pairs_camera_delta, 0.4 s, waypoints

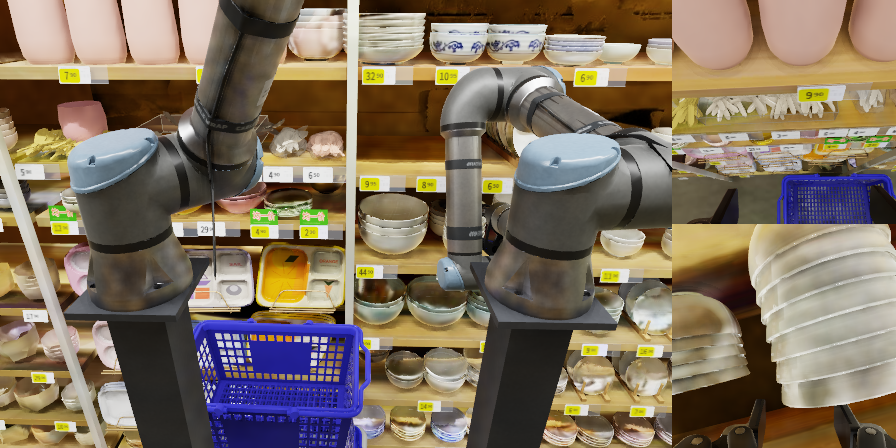R 426 -42 1244, 5 -19 98, -96 -28 0, 50. L -351 -453 845, -1 57 82, 100 5 -3, 88. Camera 399, 0 -90 -44

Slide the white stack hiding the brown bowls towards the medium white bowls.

R: position x=+11 y=-5 z=+40 rotation rx=-6.3 ry=+0.5 rz=+1.8 grip=+1
